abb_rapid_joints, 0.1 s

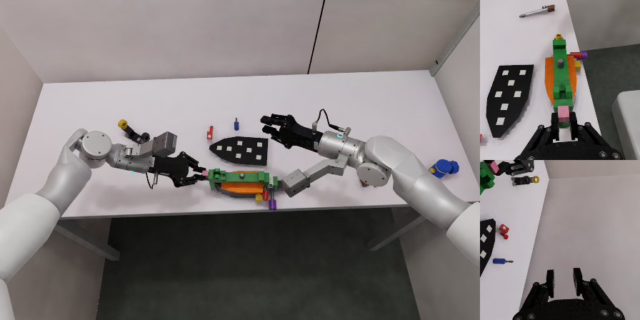R joints 76 49 -94 -82 -11 -23 -6, 579 -63 229, 51 83 -22, 15 17 97, 25. L joints -72 39 92 -53 -54 -13 -65, 511 101 104, 1 -86 -51, -100 2 -5, 14. Camera 147 -7 867, 47 1 -88, 0 -100 -1
T_ROB_R: MoveAbsJ [76.3,48.6,-94.5,-81.8,-11.2,-22.8,-5.6], vmax, fine, tool0;
T_ROB_R: g_MoveTo 25.4;
T_ROB_L: MoveAbsJ [-71.6,38.5,91.6,-52.6,-54.3,-13.0,-64.9], vmax, fine, tool0;
T_ROB_L: g_MoveTo 13.6;

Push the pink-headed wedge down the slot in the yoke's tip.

T_ROB_R: g_MoveTo 25.7;
T_ROB_L: MoveAbsJ [-71.1,38.0,91.7,-51.8,-54.2,-13.7,-64.9], vmax, fine, tool0;
T_ROB_L: g_MoveTo 0.0;
